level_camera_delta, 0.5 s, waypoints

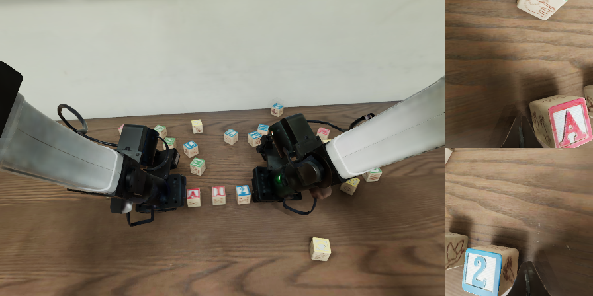R 72 468 393, -41 81 42, 91 33 26, 0. L -103 473 378, 33 82 47, 94 -32 -11, 0. Camera 491, -1 65 76, 100 1 0

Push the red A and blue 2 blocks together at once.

R467502497500500499500 L533499503500500500500
